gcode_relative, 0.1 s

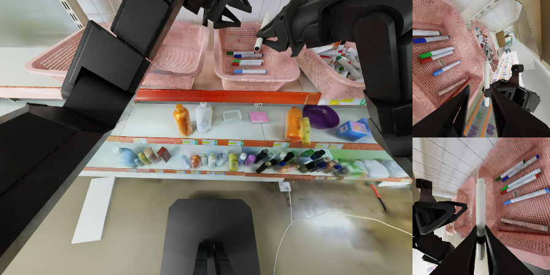R 614 -116 176, 67 55 -50, -4 -64 -77, 14. L 664 -65 200, 9 -90 -43, -36 -44 83, 38. Base. Camera 218 26 338, 50 0 -87, 1 -100 0

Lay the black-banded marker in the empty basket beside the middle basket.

T1 G91 G1 X1.2 Y-0.9 Z0.5 A0.4 B-0.5 C-0.7 S0.0
T2 G91 G1 X0.6 Y-1.8 Z-0.4 A-0.1 B0.3 C0.0 S37.7
